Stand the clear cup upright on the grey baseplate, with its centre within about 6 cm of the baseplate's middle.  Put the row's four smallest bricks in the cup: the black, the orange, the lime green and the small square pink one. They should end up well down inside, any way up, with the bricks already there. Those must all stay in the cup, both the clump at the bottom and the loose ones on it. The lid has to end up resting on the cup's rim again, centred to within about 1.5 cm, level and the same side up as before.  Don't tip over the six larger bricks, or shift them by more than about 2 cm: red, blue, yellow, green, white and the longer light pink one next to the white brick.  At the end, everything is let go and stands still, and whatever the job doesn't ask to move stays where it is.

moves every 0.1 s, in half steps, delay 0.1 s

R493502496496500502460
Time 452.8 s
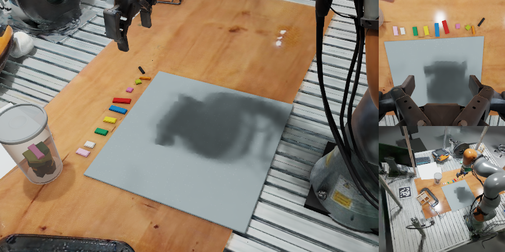C547 R464628432498600500454499411088e550504391

R483504492493500504460
R463512484485500508460
R446516476479500510460
R426526471471500514474
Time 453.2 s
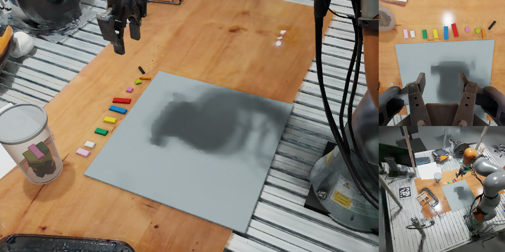C547 R459629428493599492455490411052e548506394

R408530463462500517485
R400536463458502518500
R397540460455502518500
R400540460458500518500
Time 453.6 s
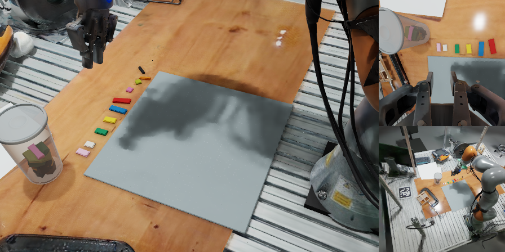C547 R439633419480592465459460418032e538514406

R403540460458500518500
R420534465465500514500
R437532476471500511500
R456520483480500509500
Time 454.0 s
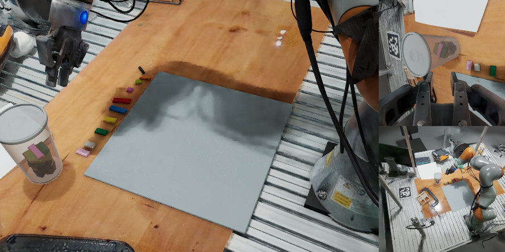C547 R420639411470576443466435432032e529528422

R476516491487500505500
R487506496
R494502500
hold
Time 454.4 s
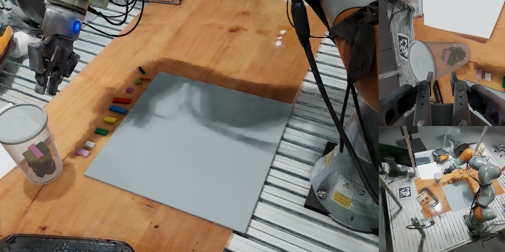C547 R415641409468571437468429437032e525534427

hold
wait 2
R494502489
R489504476
R483508459
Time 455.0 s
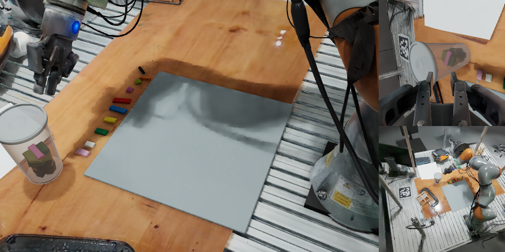C547 R414641409467570437468429437032e525535427

R480508451
R483504457
R486502465
R492488479
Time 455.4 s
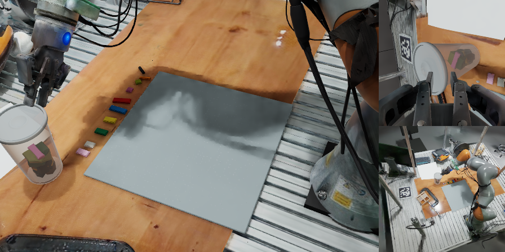C547 R411643401467570437468429437032e523534424

R497474489
R495470490
R491474486
R490486479
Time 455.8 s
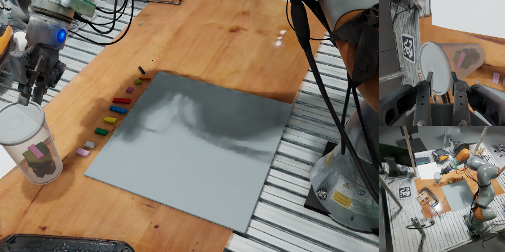C547 R410639399468570437468429438032e523533423

R489494476
R492494482497500503500
R497490489490500505500
R501494501479500510494
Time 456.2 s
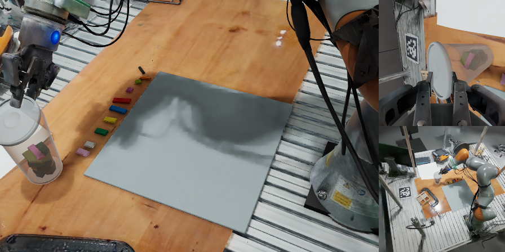C547 R408637395467568435469427439032e523533423

R505500510469502515494
R509510514465502514486
R509512508465502514491
R504512507472502512486
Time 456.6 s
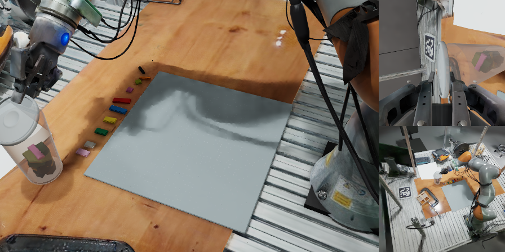C547 R408635396460549423479413455022e525541433

R506512505478500509493
R502510504486500506482
R500512506493502502488
R501506501497500500488
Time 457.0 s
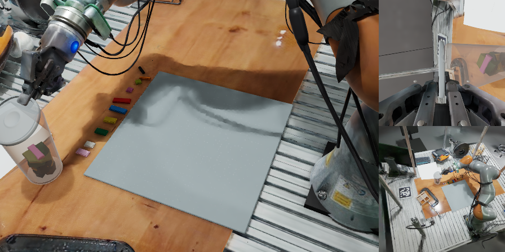C547 R409637397457536417484407468007e526550442

hold
hold
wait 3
R500488500
R500476500503500500496
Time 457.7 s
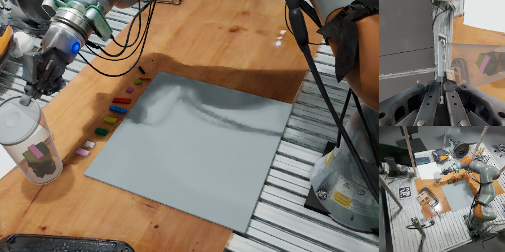C547 R409637397457535417484406469003e526550442

R513464507
R529460513504500498496
R559478534504502496496
R581494546506502497496
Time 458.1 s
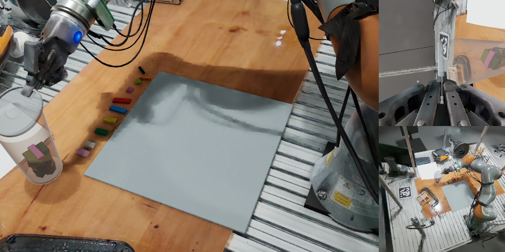C547 R413631399458537417484407467003e530545441

R604506559507502496496
R614508563507502496496
R616518566507502496497
R616528566507502496496
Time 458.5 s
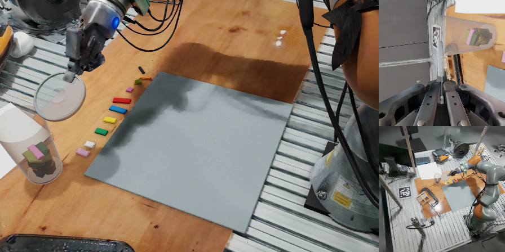C547 R434633409459542419482409462003e542537442

R614538563507502496496
R611544561504504496496
R609550559504504496496
R611552561505502494496
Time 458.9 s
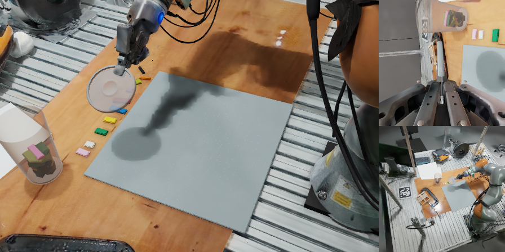C547 R457641421460546421480411458004e553534444

R609550559505502494496
R608552558504504496496
R609554556504504496496
R609554556504502496496
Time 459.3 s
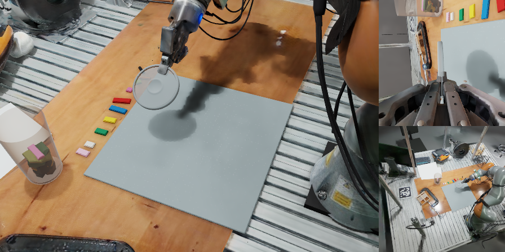C547 R476650431461550423478414455004e560535447

R593544550504502496496
R578538543504504496496
R552526530
R534516519
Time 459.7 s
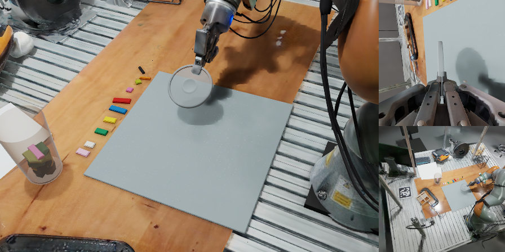C547 R496659441462554425476416452004e567537451

R516508509
R507504504
hold
hold
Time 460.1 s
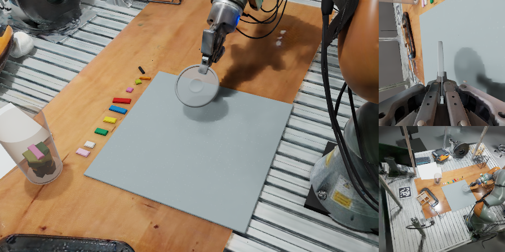C547 R499661443461554425475416452004e569539452

R506510503
R507520504
R510538507
R514550508
R511542505
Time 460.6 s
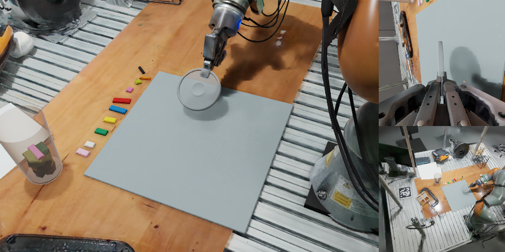C547 R501666444462554425476416451004e569541454

R506528503
R503518503501500499514
R503514503504500498510
R502514504511500494518
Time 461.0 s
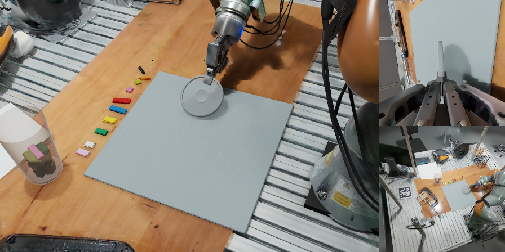C547 R502671444462555426475416451008e568544456

R503516503517500491509
R502514504521500490513
R504516504524500487507
R504514504524500487508
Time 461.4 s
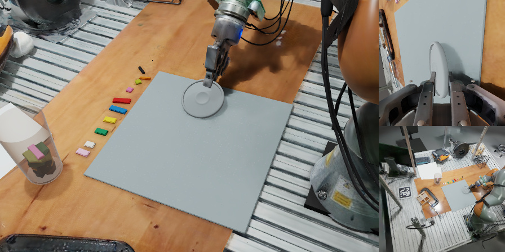C547 R503676446465566434470425441024e566538451

R503512506524498487500
R504508507524498487500
R505502510522500488500
R506492511514500494500
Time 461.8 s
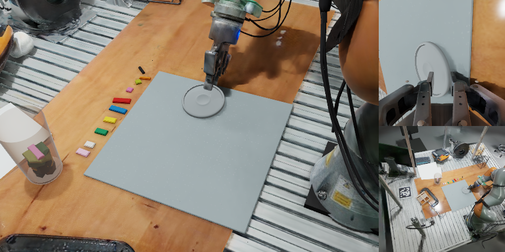C547 R503679448472580446463439429029e562530444

R507486513
R506492508
R503496506
hold
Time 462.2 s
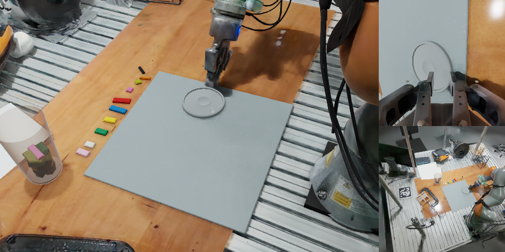C547 R504677449474582449463443427029e562527440

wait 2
R503488506
R505478510501500499500
R493454507507500496500
R482436499510500495500
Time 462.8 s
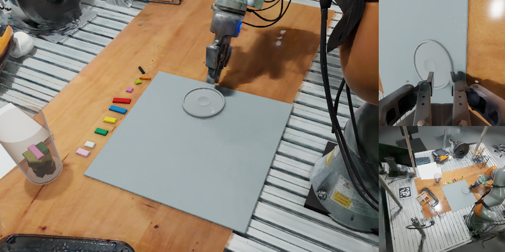C547 R505674450474583450462444427029e562524437

R456414480513498495500
R441402466515500492500
R419402454518496492500
R411408449520496494500
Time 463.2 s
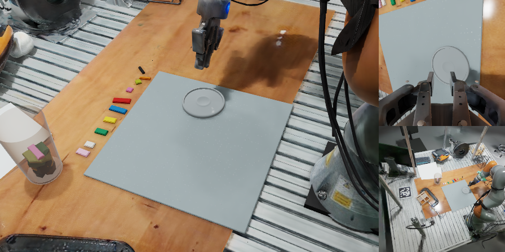C547 R497658447479588458457453423029e560514423

R395430439518494495500
R386452437517494494500
R378468434517496494500
R375478431517496494500
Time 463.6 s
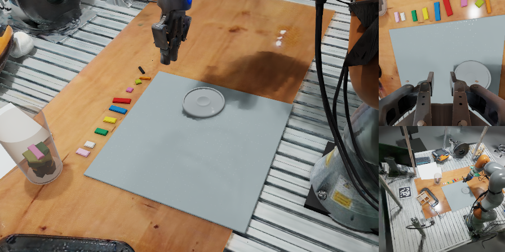C547 R477646436484594469455465418029e555508409

R375480429515494495500
R375482429514494494500
R376484427515494492500
R375486426515494492500
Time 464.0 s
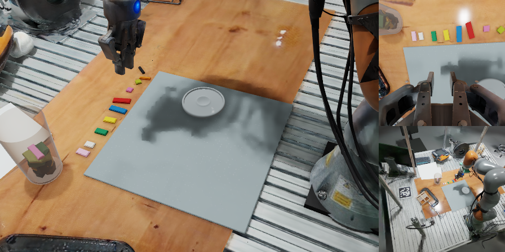C547 R456642426489597479453476415029e545509404

R376488427514496494500
R378490428514496494500
R393494435511496494500
R404500442510496495500
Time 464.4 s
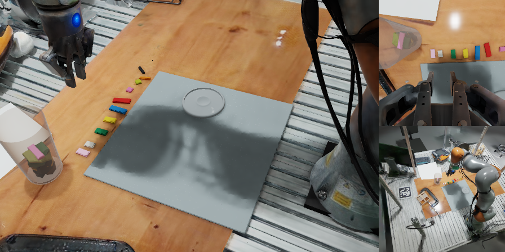C547 R430638412495599491453490412029e526517397

R419510454506498497500
R429516455
R451518470
R465516478
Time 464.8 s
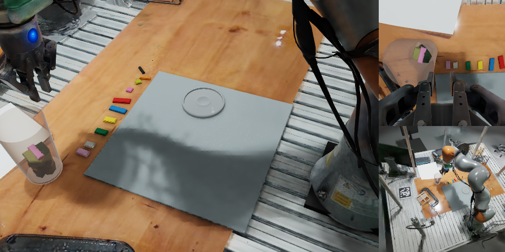C547 R415638404497600494454493411029e514526394

R483510489
R494504495
hold
hold
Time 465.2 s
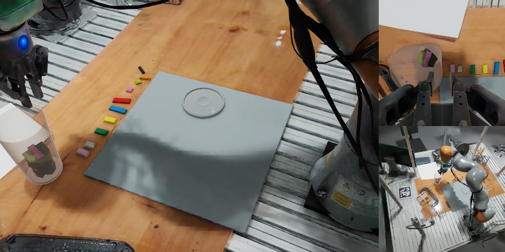C547 R412640402497600494454493411029e511529393

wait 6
R501510499
R501518496
R504530496
R503538497
R504536498
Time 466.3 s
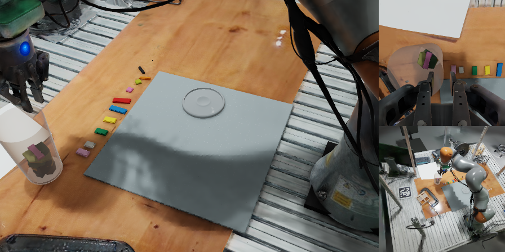C547 R411644402496600494454493411029e510529393

R504528498
R501514499500500500470
R501506499500500500470
R501502499500500500471
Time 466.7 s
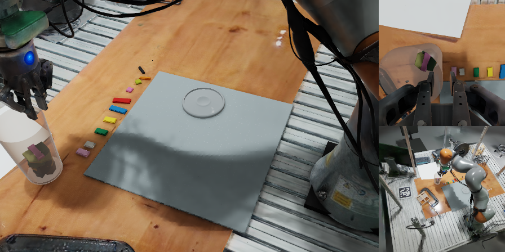C547 R412648401497600494454493411022e509530393

R500500500500500500485
hold
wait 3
R500488500
R503474500
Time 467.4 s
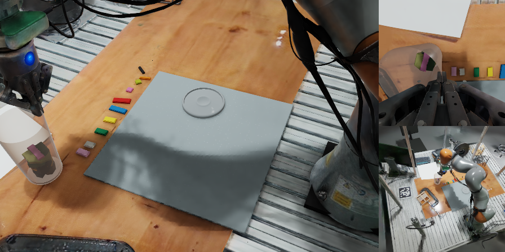C547 R412648401497600494454493411003e509530393

R519460507
R536450512
R574466526
R603482534
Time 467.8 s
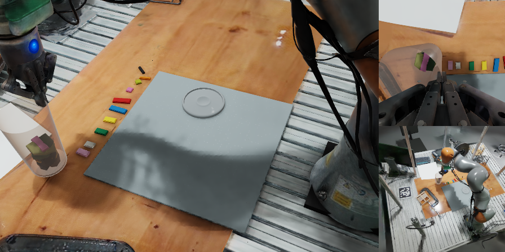C547 R417642403497600494455494411003e515525393

R629490542
R633490543
R634490544
R634490544
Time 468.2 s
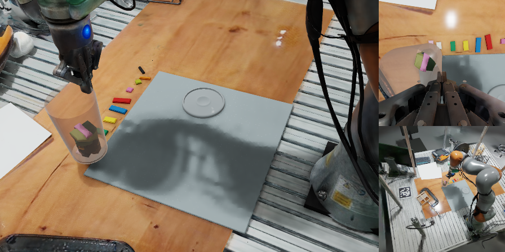C547 R438641409497600494455493411003e531513394

R636490546
R636492546
R636492546
R633492546
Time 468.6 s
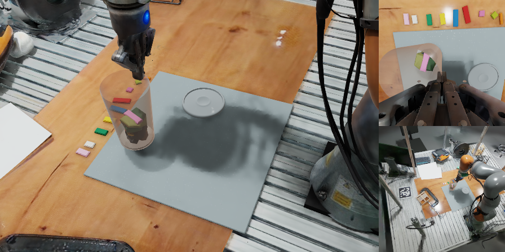C547 R468640419497600494456493411003e552504390

R613498541
R596506533
R561516519
R536520512
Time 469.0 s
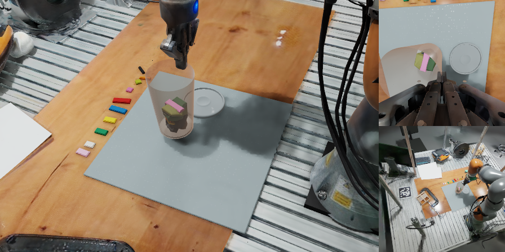C547 R489641426497600494455494411003e564500385

R514514502
R506504500
hold
hold
